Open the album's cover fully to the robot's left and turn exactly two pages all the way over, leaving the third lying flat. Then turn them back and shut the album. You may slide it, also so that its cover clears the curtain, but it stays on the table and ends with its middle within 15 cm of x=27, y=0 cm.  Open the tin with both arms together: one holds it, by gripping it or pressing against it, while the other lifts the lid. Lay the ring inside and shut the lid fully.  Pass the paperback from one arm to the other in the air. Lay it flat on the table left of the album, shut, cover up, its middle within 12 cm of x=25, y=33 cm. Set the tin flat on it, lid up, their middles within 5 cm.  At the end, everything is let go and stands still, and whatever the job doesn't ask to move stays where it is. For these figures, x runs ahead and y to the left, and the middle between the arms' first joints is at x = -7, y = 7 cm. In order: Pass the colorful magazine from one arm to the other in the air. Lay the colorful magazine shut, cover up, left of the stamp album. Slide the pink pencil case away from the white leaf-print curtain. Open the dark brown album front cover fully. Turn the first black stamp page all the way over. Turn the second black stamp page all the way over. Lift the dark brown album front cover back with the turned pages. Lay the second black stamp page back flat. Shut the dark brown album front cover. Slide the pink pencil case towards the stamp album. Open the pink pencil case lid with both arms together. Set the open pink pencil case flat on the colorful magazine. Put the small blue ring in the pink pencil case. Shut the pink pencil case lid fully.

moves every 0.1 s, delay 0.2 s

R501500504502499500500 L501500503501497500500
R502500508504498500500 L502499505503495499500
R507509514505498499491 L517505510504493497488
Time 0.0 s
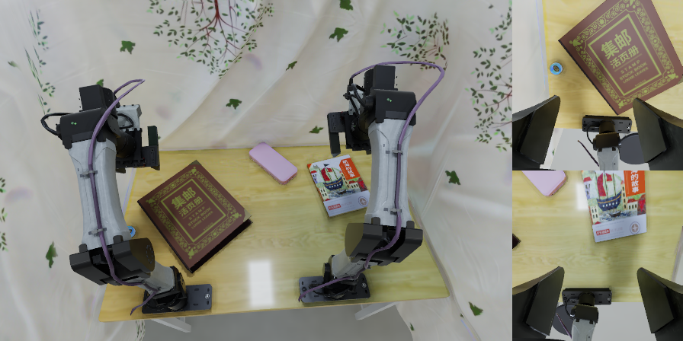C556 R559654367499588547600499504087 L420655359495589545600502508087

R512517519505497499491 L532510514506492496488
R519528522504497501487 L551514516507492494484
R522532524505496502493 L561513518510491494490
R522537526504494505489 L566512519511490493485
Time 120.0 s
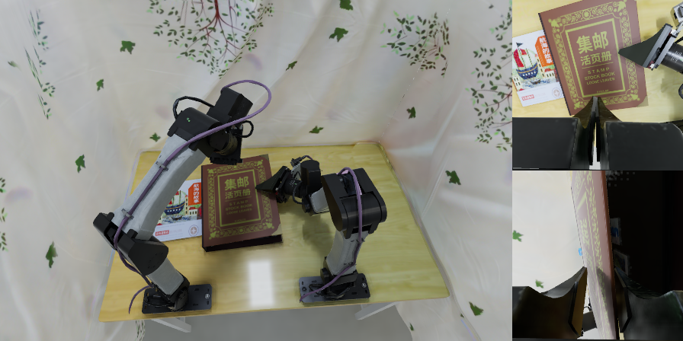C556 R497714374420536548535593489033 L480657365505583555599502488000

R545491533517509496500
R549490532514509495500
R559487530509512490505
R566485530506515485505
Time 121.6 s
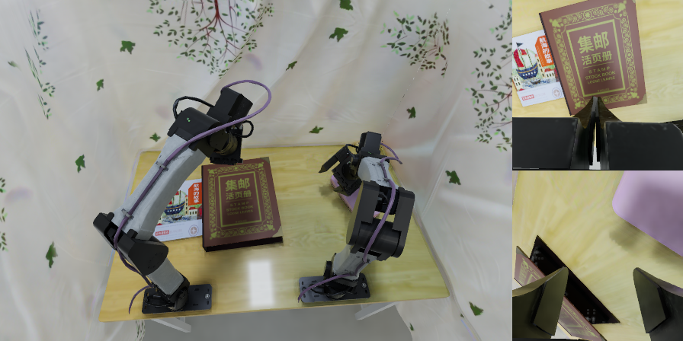C556 R560710382487587547561545435080 L480657365505583555599502488000

R609500509489529459500
R601504510493526463500
R583508506496520470500
R571508505499516475500
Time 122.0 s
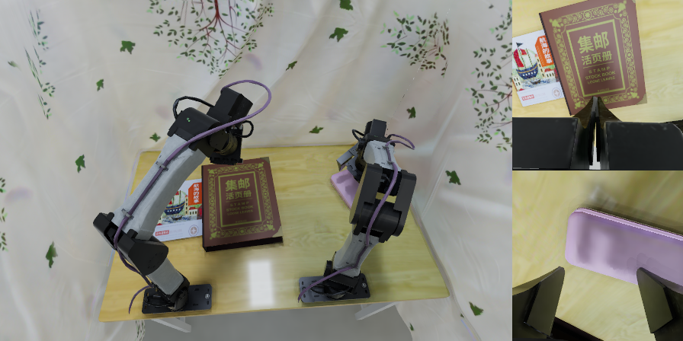C556 R579715383519594529557514419086 L480657365505583555599502488000

R561495510504513477500
R556486512507511479500
R553486511506511480500
R551486510506510481500
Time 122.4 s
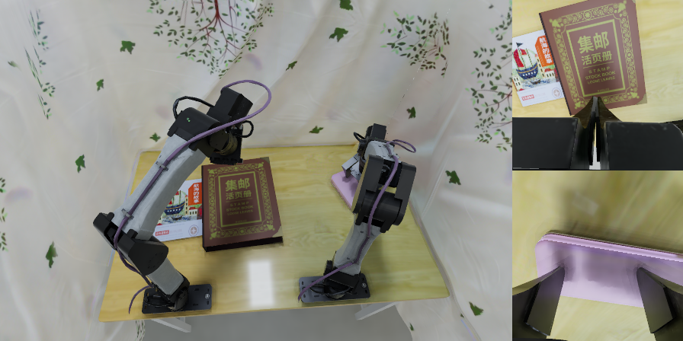C556 R586722382527594520553503415086 L480657365505583555599502488000

R550486510506510481500
R550486509506510481500
R546487509505509482500
R536487508503507484500
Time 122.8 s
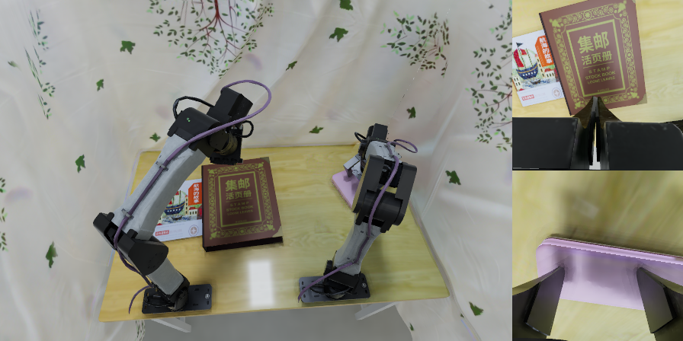C556 R588722382530593521551503414086 L480657365505583555599502488000

R525488507502504487500
R518489505501503490500
R513492501500502492500
R508495499499501495500
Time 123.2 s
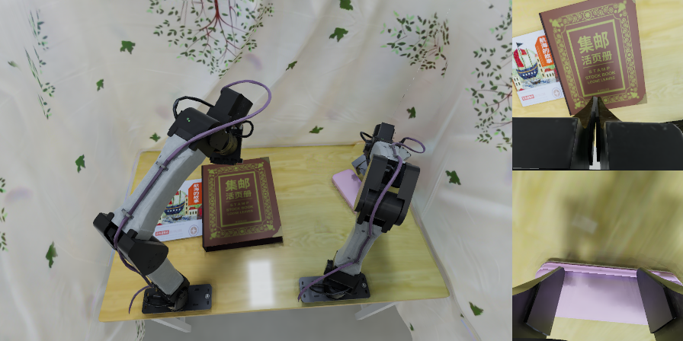C556 R596720384539589522546501411086 L480657365505583555599502488000

R504497498499500497500
R501498498
hold
hold
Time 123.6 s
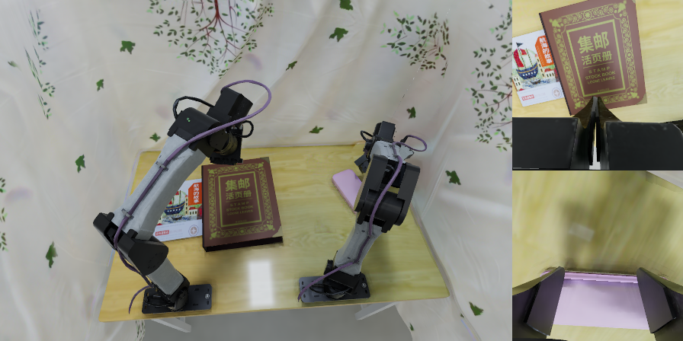C556 R599719384545587521545498411086 L480657365505583555599502488000

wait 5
R500499501501501500500
R501500502
R503505501502503500500
R505511500502504500500
R506517497501505500500
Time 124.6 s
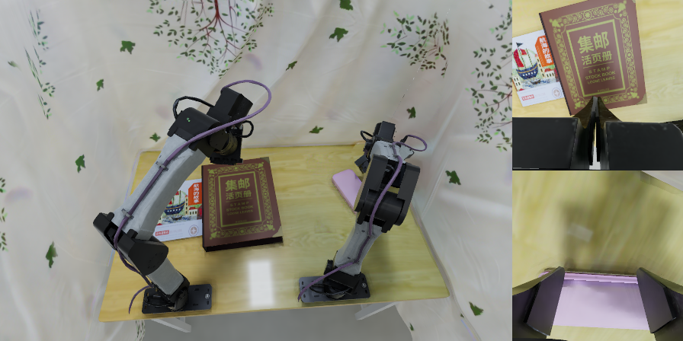C556 R599719384545587521545498411086 L480657365505583555599502488000

R506525493500507501500
R505527489498507501500 L500499500
R504527489497507502500 L501498500501500499500
R501523490497506502500 L507500503501501496500
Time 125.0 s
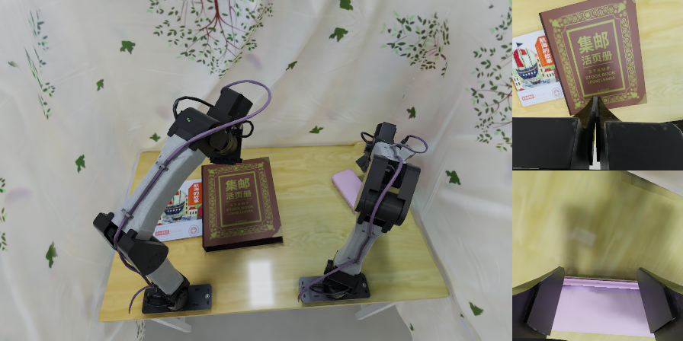C556 R600719385546586523544500410086 L480657365505583555599502488000

R498519490497506501500 L513503505500501494500
R491517486497505501500 L525511510499502489500
R485516484497505501500 L536520514496503485500
R477514480497505503500 L546531517494504482500
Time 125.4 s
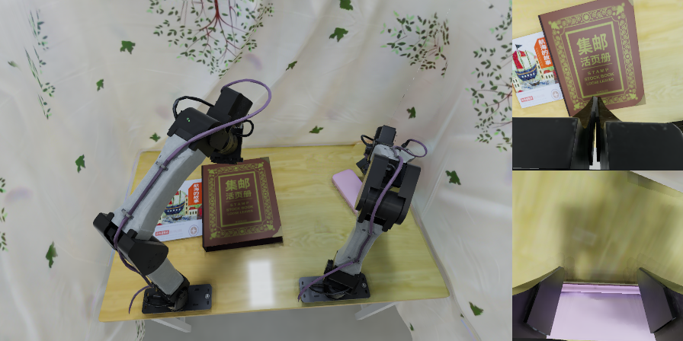C556 R601723384547586521541500409086 L481657366507582556599500488000

R470509481498504503500 L551538519492504481500
R465503480497504506500 L554539520491504479500
R463500478496504509500 L555536520492504478500
R462501475494504513500 L556535520492505477500
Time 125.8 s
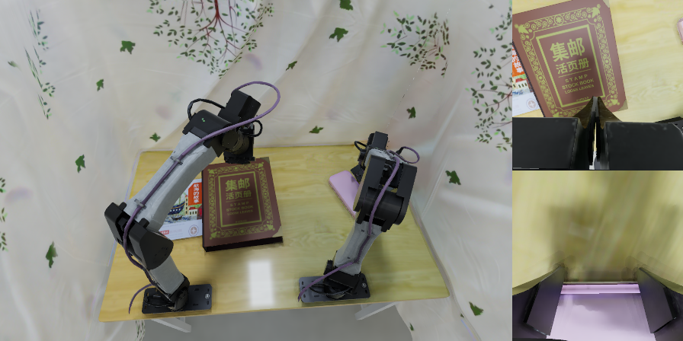C556 R595727379545588517539498408086 L491665370518584551598488486000

R459504471491504517500 L555535519492505477500
R456506470490504520500 L555534519492505477500
R453506470489504522500 L554534518492504477500
R453504472490504522500 L553535518491504477500
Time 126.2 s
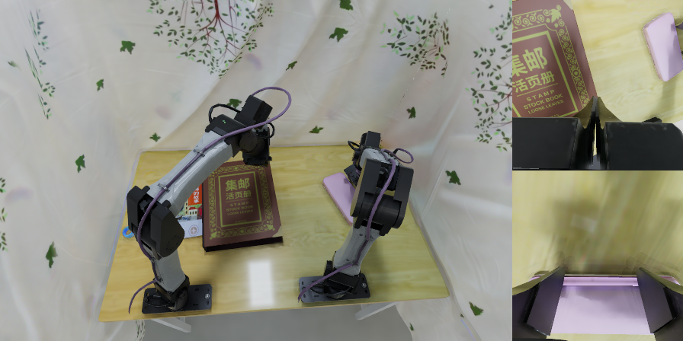C556 R587725377539591515537499407086 L506677376533584543594471485000

R453501474490503523500 L553536517491504477500
R456500476491503521500 L551536516491505479500
R458499478492503519500 L547536514491505481500
R464498481493503515500 L539530510492504484500
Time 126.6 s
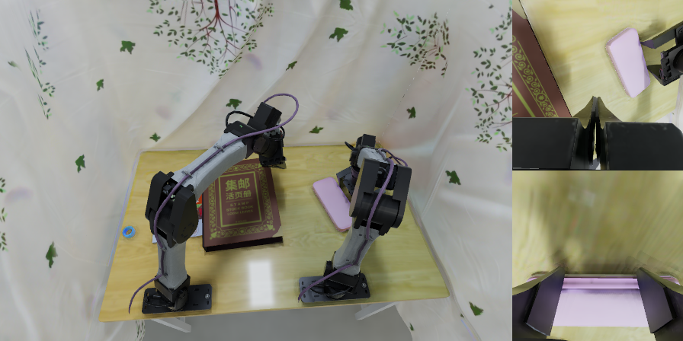C556 R577727372523597507536499407086 L521689382548580536588454486000

R468498482494503513500 L532524507493504486500
R475498484495503510500 L523509503496503489500
R481498485495502508500 L517499501498503491500
R484498485495502506500 L513493500499503493500
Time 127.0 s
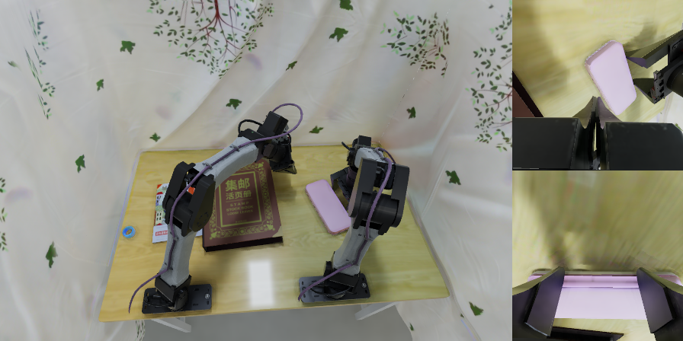C556 R570727370514599505535499406086 L529702385556578528583445490000

R486498485495502506500 L510493499499502494500
R486498486495502506500 L509495499499502494500
R487498486495502506500 L508498498498502495500
R488499487496501505500 L506499498499502496500
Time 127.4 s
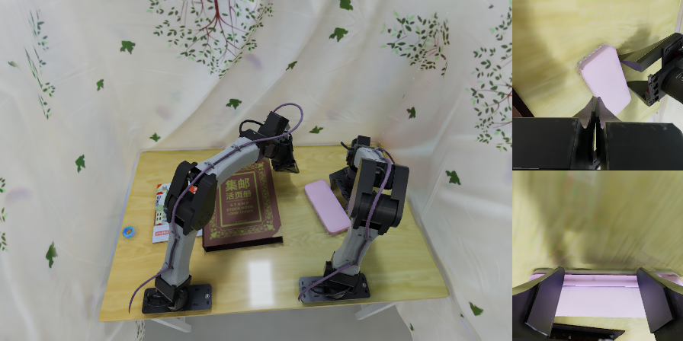C556 R569727370512599504535500406086 L531701386558576528581442490000

R492500490497501503500 L504501498499502498500
R495501493 L502501499
R498502496 L500502499
R500502499
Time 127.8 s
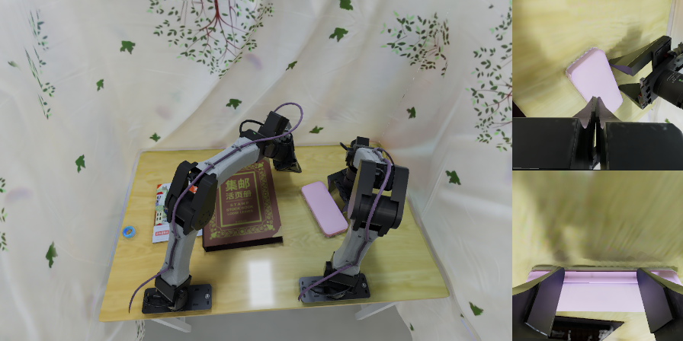C556 R566726367509600502534499406086 L533700385561574527579439489000

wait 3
R502498499499498500500
R502495499498497500500
R505484499502489498500 L500500499
R508473501507481497500 L501499498500501499500
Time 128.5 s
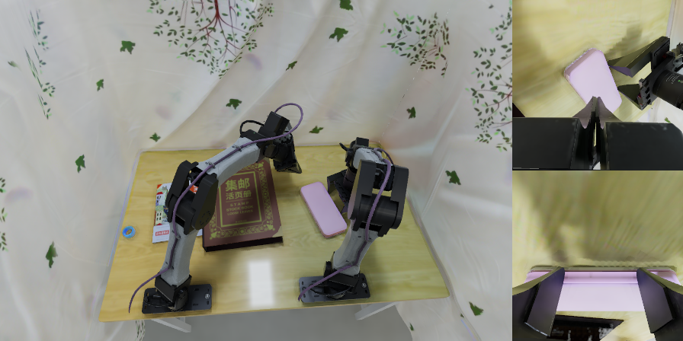C556 R565726366508600500533497406086 L533701385562574526578439489000

R509466497515467494500 L503504499498503498500
R508465491521456492500 L505508499497505497500
R502478476523447491496 L509516500494508496500
R499488472525441490500 L511522503493510495500
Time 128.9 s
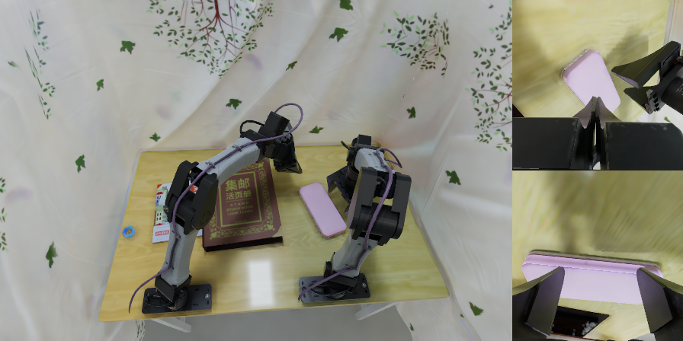C556 R566719364509599508550503413086 L534701385563574524578438489000

R497495470527437489495 L511524506493511495500
R495495472530435489500 L509526505492511495500
R496497476533435488500 L508527504491512495500
R497499478535435487500 L508528502490513495500
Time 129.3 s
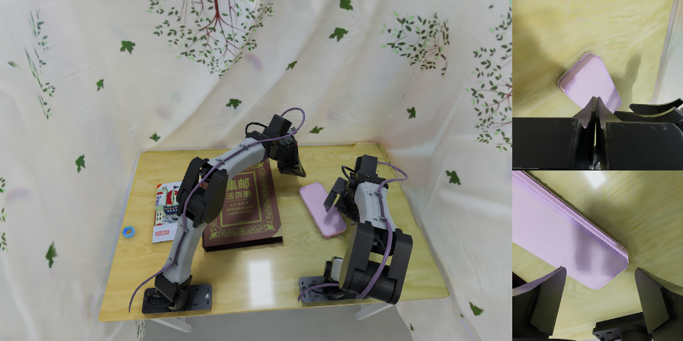C556 R562716347503595532587513452081 L538709386567573514574434487000

R501507484532443486500 L507528500489512496500
R502514487528450486500 L506528499489512496500
R499520492520463490500 L504523499491510497500
R497522496514474494500 L502519500492508498500
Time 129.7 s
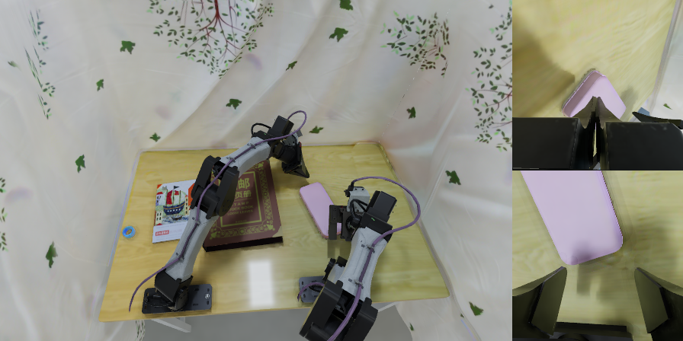C556 R562719336490582556599509504080 L543718390572569503568429485000

R498511504511482495500 L498511496494505500500
R501502508509488496500 L495505493494504500500
R505495512508493496500 L493502490495503501500
R506495511507495497500 L493501492496502501500
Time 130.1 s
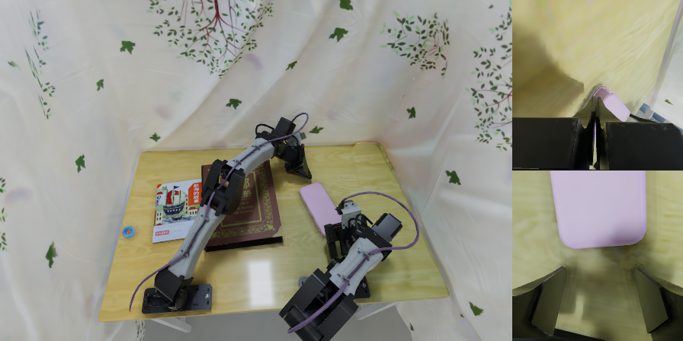C556 R560726331479578559596505526080 L546724393575567497565426483000

R506495510506497497500 L493502493496502501500
R507495510506497497500 L493502493496502501500
R506496509505498498500 L494502494496501501500
R505496507504499498500 L496502496
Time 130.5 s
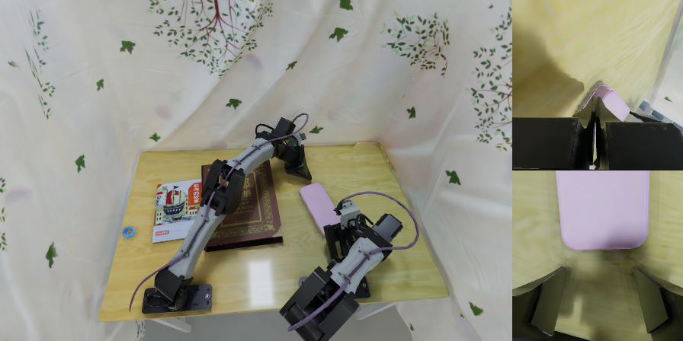C556 R560726332478576561595503530080 L546724392575566495565426484000

R504497505 L498502497
R503497503 L499501498
R502498502
R501498501
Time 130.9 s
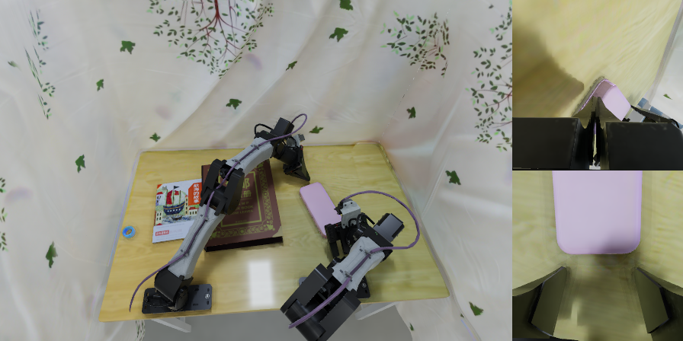C556 R561726334478574563595501532080 L544724391574567492565426485000

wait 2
R499498502502499501500 L501501501501500500500
R498497504504498501500 L501500503502500499500
R497498505506497502500 L500504502502499499500
R497498506508497502500 L500508502502498499500
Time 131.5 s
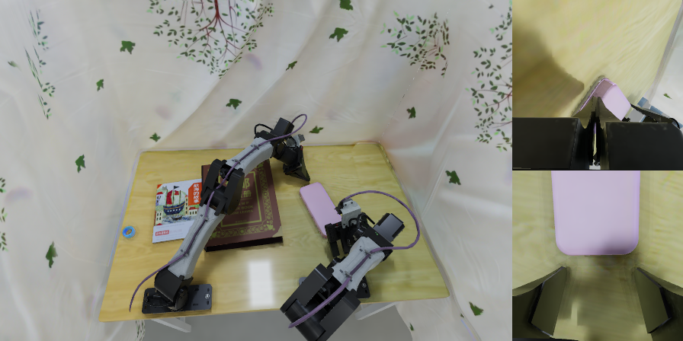C556 R561725334478574564595501532080 L544724390574567492565426485000

R496501504507498503500 L499511501502498499500
R495504502505498504500 L501505504504497498500
R493507499502498504500 L502500505506497498500
R493507498500498503500 L501504504505496500500
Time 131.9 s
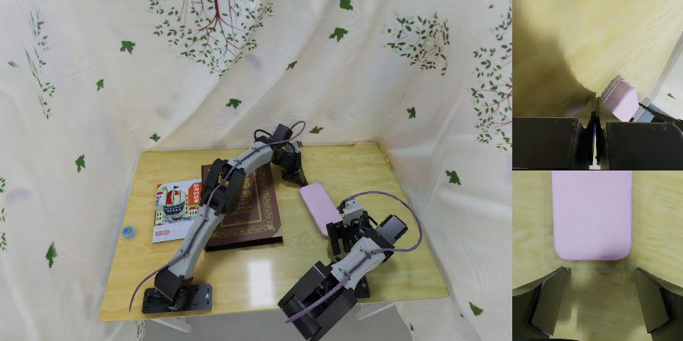C556 R562724336477569569594498533080 L543730388573567489566426488000

R493506497 L501504504504497502500
R494506497 L501504504504497502500
R494506496 L501504504504497503500
R495505497 L500504504504497503500
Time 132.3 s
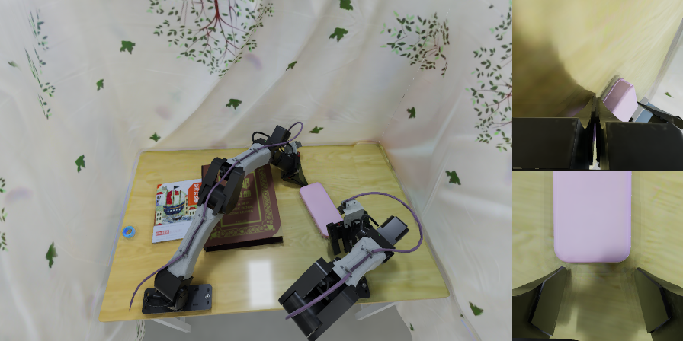C556 R562724337476567570594499534080 L543730388576565490564424488000

R496503498 L500504505504497504500
R498502499 L499504506504497504500
L499503505503497504500
L499503505503497504500
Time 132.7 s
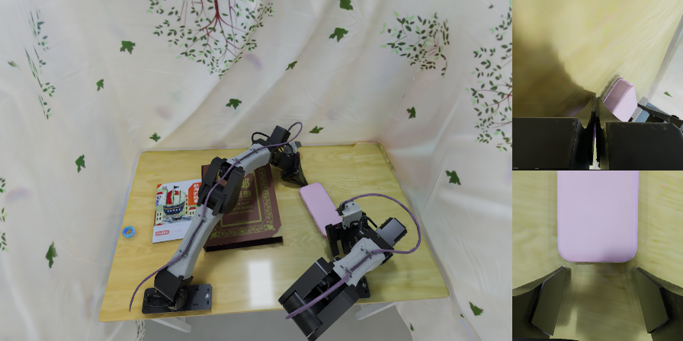C556 R561725336474567570594500534080 L543730388576564491563423488000

L499503505503497503500
L499503505503498503500
L499503505503499502500
L499503505
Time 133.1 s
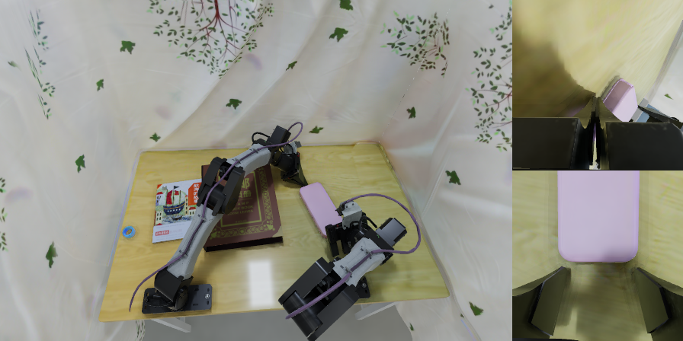C556 R561725336474567569594500534080 L543730388575565492564424488000

L499503504
L499503504
R501500501500502500500 L500502505
R502500502 L500502505
R502499505500503500500 L501500503
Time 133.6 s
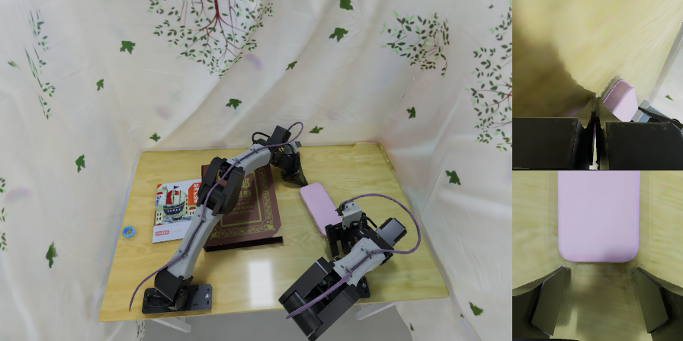C556 R561725336474567569594501534080 L543730388575566493565425488000

R501498508 L502498501502499500500
R499499510 L504498497
R498500510 L505498492
R499501508499502499500 L505498490
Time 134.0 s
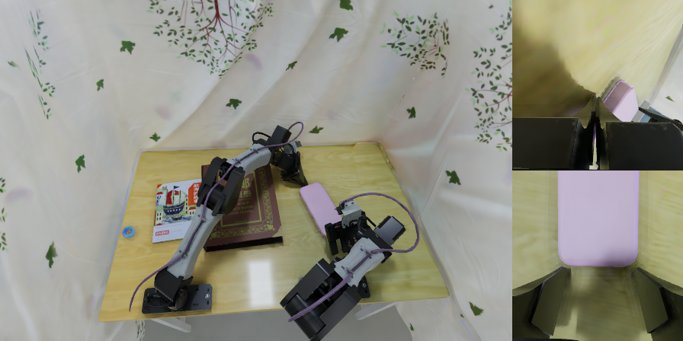C556 R560725338473566570594501535080 L543730388575566494565425488000

R501501506499502498500 L506499487
R502500504 L506499487497502499500
R502500503 L506499486496503499500
R502500502 L506499485495504499500
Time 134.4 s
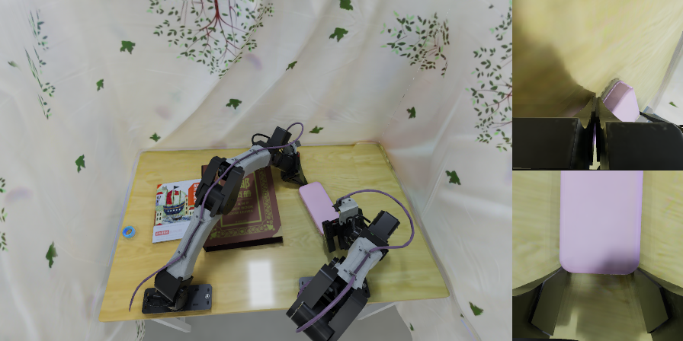C556 R558725340472567569593502536080 L543730389574567499567427487000

R503500501 L506499485495504499500
R503500501 L506499485495504499500
R503500501 L506499485495504499500
R503500501 L506499485495504499500
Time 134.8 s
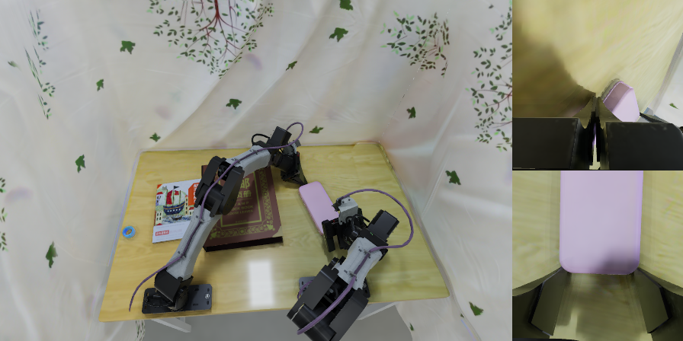C556 R558726340472567569593502535080 L543730389574568500567427486000

R503500501 L506499486496504498500
R503500501 L506499487496503499500
R503500501 L506499488496503499500
R503500501 L505499488496503499500
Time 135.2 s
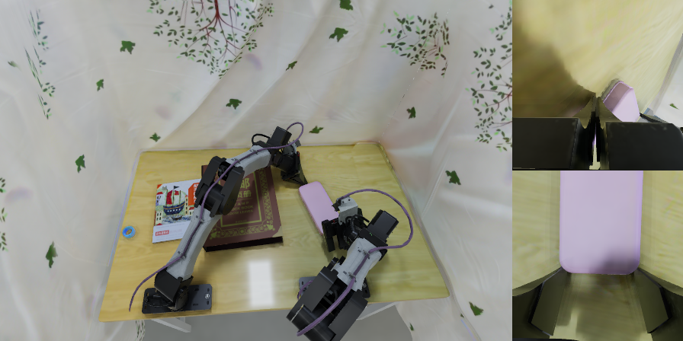C556 R558726340473567569594502535080 L543730389574568500567427486000

R503500502 L505499488496503499500
R502500502 L505499488496503498500
R502499502 L504499488496503498500
R502499501 L504499488496503498500
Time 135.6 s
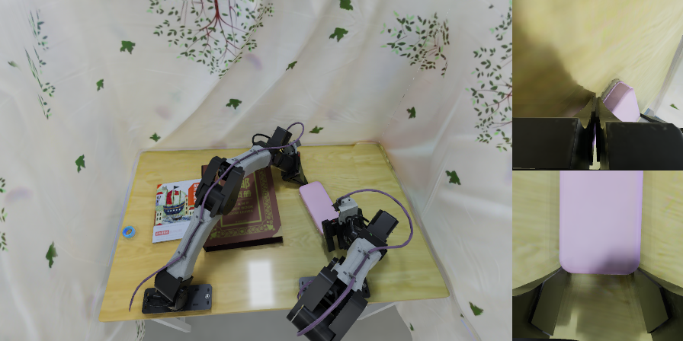C556 R558726340473567569594502534080 L543730389573568500567427486000

R502499501 L504499489496503498500
R502499502 L504499489496503498500
R502499502 L504499489496503498500
R502499501 L504499489496503498500
R502499501 L504499489496503498500
R502499501 L504499489496503498500
R502499501 L504499489496503498500
R502499501 L504499489496503498500
R501499501 L504499489496503498500
R499499501500499501500 L504499489496503498500
R497498501500498502500 L504499489496503498500
R497496500499498506500 L503499489496503498500
R497493501498498510500 L503499490496503498500
R497490501497498515500 L503499489496503498500
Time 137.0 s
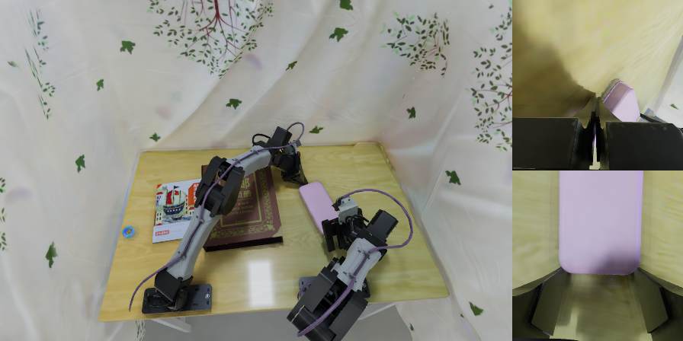C556 R558726340473567569594502534080 L543730389573568500567427486000

R496485503497498519500 L502499491496502498500
R496484505498499519500 L501499493497502498500
R496484506499500517500 L501499494497502499500
R493487505500500513500 L500500495497501499500
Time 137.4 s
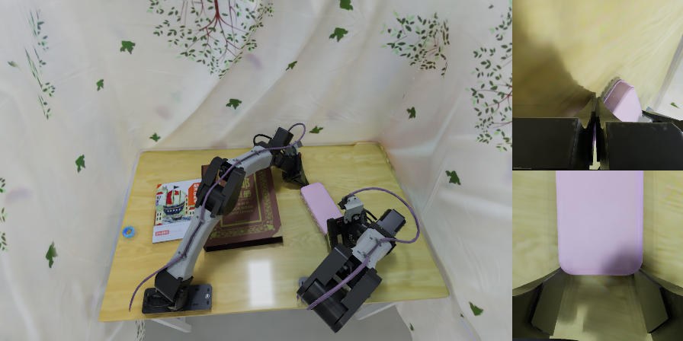C556 R560726339467569565593513533080 L544730388573568499567427486000

R492488504502500510500 L500499495497501499500
R491489504502500509500 L500499496497501499500
R491489504502500509500 L500499496498501499500
R491489504502500509500 L501499496
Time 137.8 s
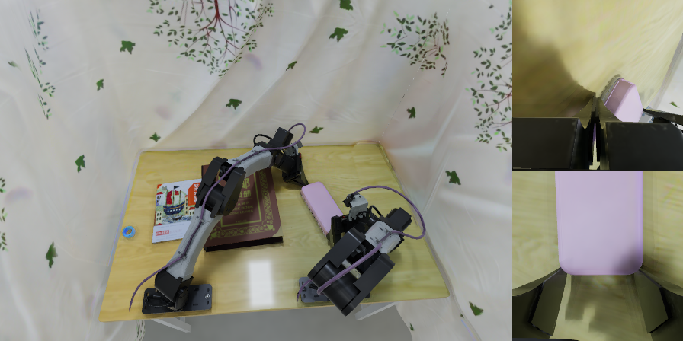C556 R561725339463569563592519533080 L544730387573568498567427486000

R491489504502500509500 L501499496
R491489504502500509500 L501499496
R491489504502500509500 L500499497
R491488504502501509500 L501499497
R491489504502500509500 L501499497
R491489504502500509500 L501499497
R491488504502500509500 L501499497
R491489504502501509500 L501499497
R489488504502500511500 L501499497
R488487503502500512500 L501499497
R487485502501500516500 L501499497
R485483502500500519500 L501499497
R484480502498500524500 L501499498
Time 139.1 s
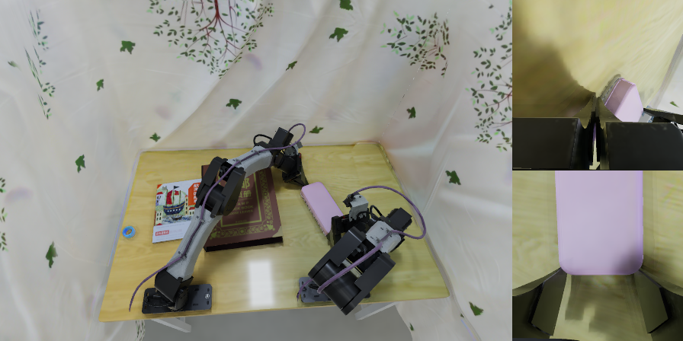C556 R561725339463569563592520533080 L544730387573568498567427486000

R483478502497501527500
R484477503497502530500
R484475503497502530500
R485475503497503530500
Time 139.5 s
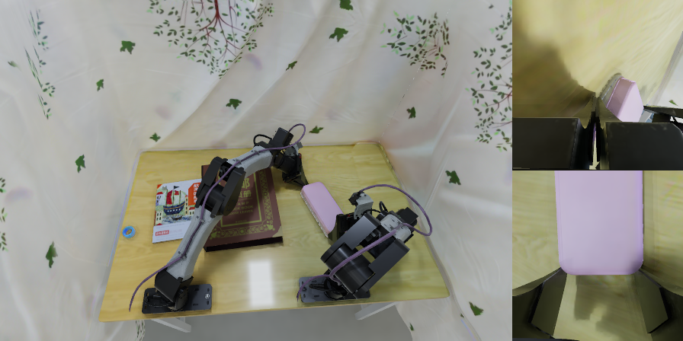C556 R562724339455567560589531532080 L544730386574568497567427487000

R485475504497503530500
R485476504498504527500
R486478505498504525500
R485479505499505521500
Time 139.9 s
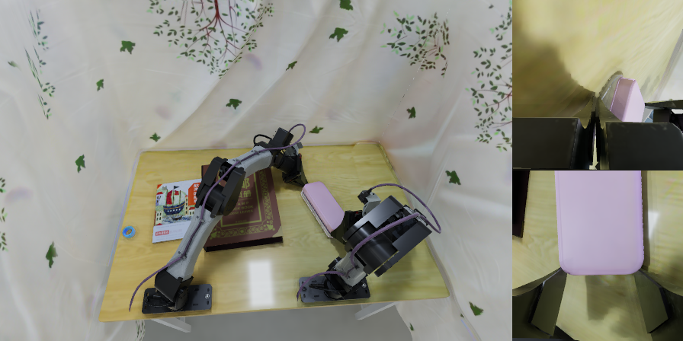C556 R563722339445562557583546530080 L544729386574567496567426487000

R484479504500505519500
R484480504501505517500
R484480504501504516500
R484480504501504516500
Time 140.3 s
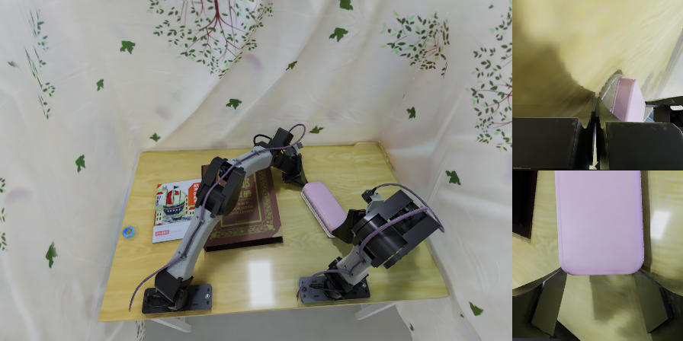C556 R563722339442560556581551529080 L544729386574567496566426487000

R484480504500504517500
R484480504501505516500
R485481504501504514500
R485483504502504513500
R485484504502503512500
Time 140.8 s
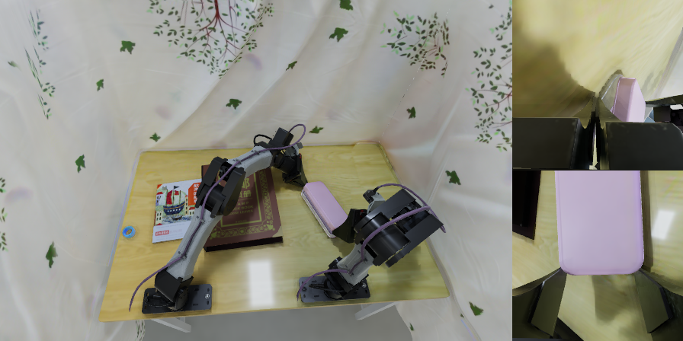C556 R563721339441558556579554528081 L544729386574567496566426487000

R486485504502503511500
R487486504503502510500
R487486505503502510500
R487487505503502510500
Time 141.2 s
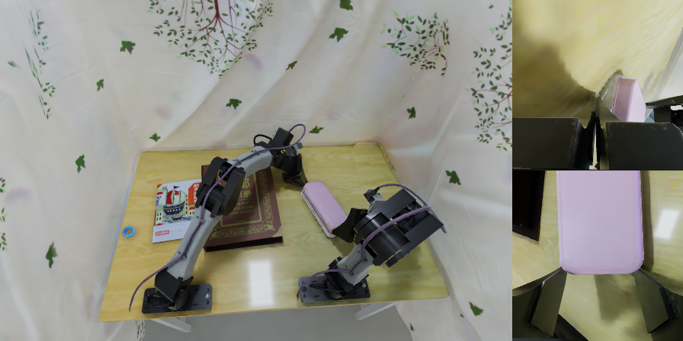C556 R563721339440558556578556526081 L544729386574567496566426487000

R488487505503502509500
R488487505504502509500
R488487505504502509500
R488487505504502509500
R488487505504502509500
R488487505503502509500
R488487505503502509500
R488487505504502509500
R488488505504502509500
R487486504503502510500
R485485504503502511500
R486483504502502516500
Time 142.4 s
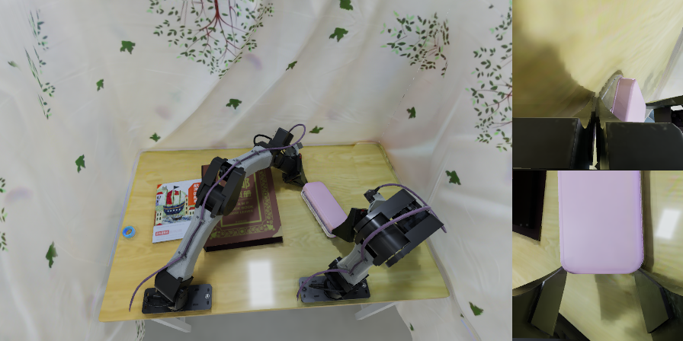C556 R563720339440557556578557526081 L544729386574567496566426487000

R487482505501503519500
R489481506500503523500
R490481506500504524500
R491480506499504525500
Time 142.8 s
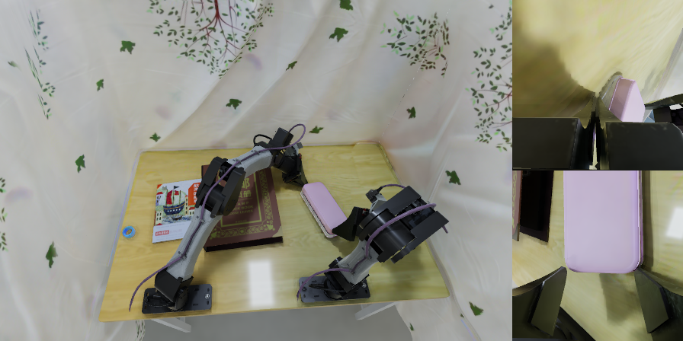C556 R562719339436554555573564523081 L544729386574567496566426487000

R492479506499504525500
R492479506498504526500
R493479507497505527500
R493480507497506526500
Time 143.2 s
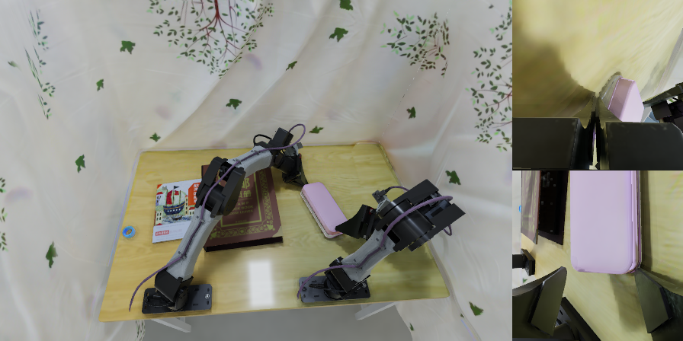C556 R564718340428544554561577519081 L544729386574567496566426487000

R494480506496506525500
R494480506497506522500
R495482506497505520500
R493483503498503515500
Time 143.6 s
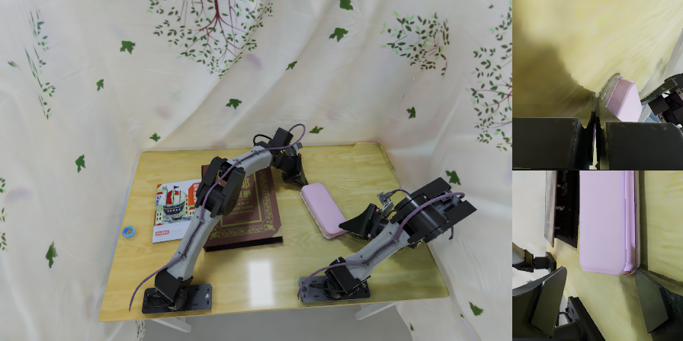C556 R565718341423533555547587514080 L544729386574567496566426487000

R492487496497500511500 L497502509502497501500
R490490491496496507500 L487503524505493502500
R490493488495495506500 L482504530505492502500
R490495487494494505500 L484504528505493502500
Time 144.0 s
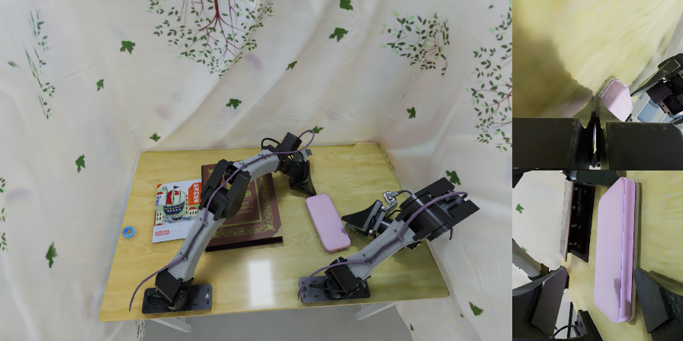C556 R566715346425522563538591513080 L549728377574565486564424486000

R490495486494493504500 L492504519505495502500
R490497486495493504500 L501503509505498501500
R491498487495493503500 L505500504504500500500
R493500489496494502500 L506498500503501499500
